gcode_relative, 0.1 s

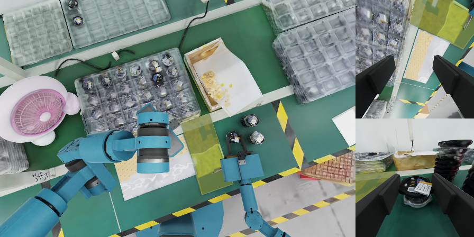R 403 -219 37, 98 17 -14, 17 -99 -1, 46. L 396 49 203, -1 0 -100, -77 -64 1, 59. Camera 338 5 873, 17 0 -99, 2 -100 0

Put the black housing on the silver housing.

T1 G91 G1 X0.1 Y0.0 Z-1.0 A0.0 B0.0 C0.0 S35.1
T2 G91 G1 X0.0 Y0.0 Z0.0 A0.0 B0.0 C0.0 S59.8
